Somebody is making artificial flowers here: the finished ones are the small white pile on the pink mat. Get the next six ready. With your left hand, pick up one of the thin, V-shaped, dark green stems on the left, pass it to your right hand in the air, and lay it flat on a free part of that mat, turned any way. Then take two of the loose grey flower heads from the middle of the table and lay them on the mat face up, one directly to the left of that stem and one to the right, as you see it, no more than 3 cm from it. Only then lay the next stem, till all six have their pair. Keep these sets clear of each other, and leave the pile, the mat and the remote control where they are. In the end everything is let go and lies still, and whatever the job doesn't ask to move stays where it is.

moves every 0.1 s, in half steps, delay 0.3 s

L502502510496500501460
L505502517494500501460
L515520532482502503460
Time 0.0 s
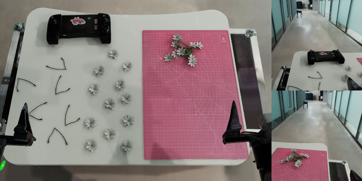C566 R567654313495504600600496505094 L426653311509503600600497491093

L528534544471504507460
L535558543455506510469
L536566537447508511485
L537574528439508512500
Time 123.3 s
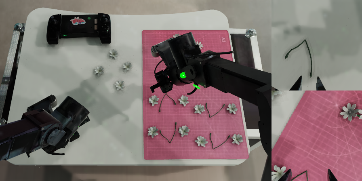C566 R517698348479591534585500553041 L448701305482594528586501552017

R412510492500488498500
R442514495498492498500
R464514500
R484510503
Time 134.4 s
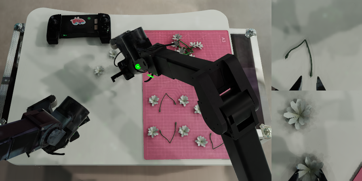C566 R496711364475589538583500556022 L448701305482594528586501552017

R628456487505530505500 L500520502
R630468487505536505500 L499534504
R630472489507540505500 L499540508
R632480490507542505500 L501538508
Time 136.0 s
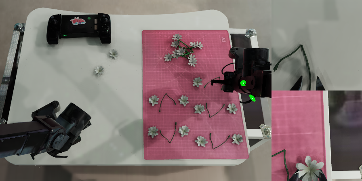C566 R576710351504589545600498495022 L447712306481594529586502551013

R493494509 L510506496499500494495
R493494509505498503515 L510504496497502494495
R493496507503498504515 L512504496497502494500
R493496507502498502510 L512506496497502492500
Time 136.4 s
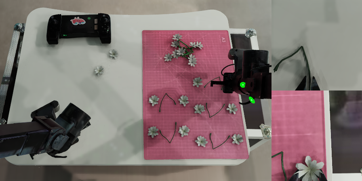C566 R576711351503589546600499496022 L446712307480593530586502551003

R495496507 L512506496497502492500
R495496507 L512504496497502492506
R497496505 L512504496497500494500
L512506496497500494500
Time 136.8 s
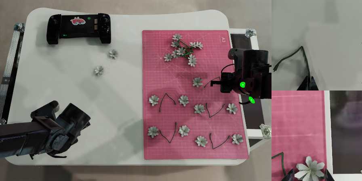C566 R576711352503589546600499496036 L446712307480593530586502551003

L510506496497502494500
L509504494497500494500
L511504494497500494500
L509506494497502494500
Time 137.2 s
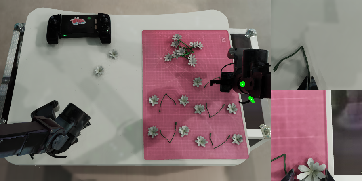C566 R576710352502589546600499496036 L446712307480593530586502551003

L509506494497500494500
L510504496497500494500
L510504496497500494500
L509506494497502494500
R500482498 L512482496497502494500
R498466498 L514460498497502494500
R481436493501498506495 L526424510496498476500
R464418488500496512495 L533398525496494462500
R438414480498490527492 L546398533493492444500
R425420474498486539492 L552410532491492437500
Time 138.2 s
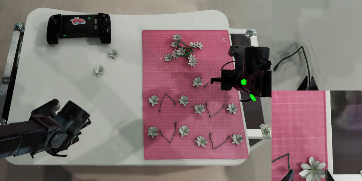C566 R575704352502588547600500497034 L450706307487595529586496551003

R414430470496482549492 L556424531491492431500
R410434470497480553500 L560426535492492428500
R406438473499480555500 L563428538493492424500
R406440473499478557500 L564428542495490424500
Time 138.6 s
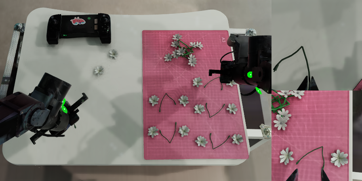C566 R562688350479586547598521505024 L459689315523594525574466558003

R404444473500478559500 L564430544495490422500
R404446473500478559500 L564428544495490422500
R403444476500478559500 L564428544495490424500
R403442478502478561500 L562430542496490426500
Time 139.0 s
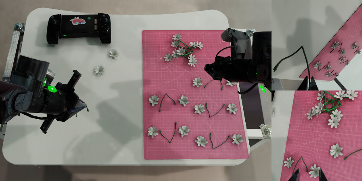C566 R546677346446572543583553516022 L469679322562574525546440565003

R403444478502478559500 L558432543497492432500
R403446480501480555500 L554430542498492438500
R412452482501484544500 L552430542499492443500
R420458485502486538500 L551430538497494446500
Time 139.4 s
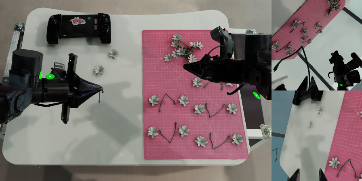C566 R529668342419548535557578525022 L480670330587542528511429570003

R436466490501490528500 L549432537498494452500
R446474495500492522500 L546434535499496458500
R461484498501496516500 L538442532501494467500
R471492499500496510500 L529452528502494475500
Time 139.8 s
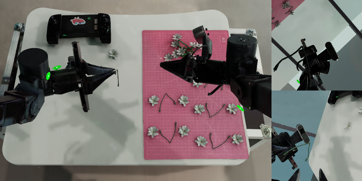C566 R513661339407527527534589529022 L489661337594514532485433572003

R484496501 L517466517502496486500
R494498501 L508478509503498493500
L501484504
L501488504
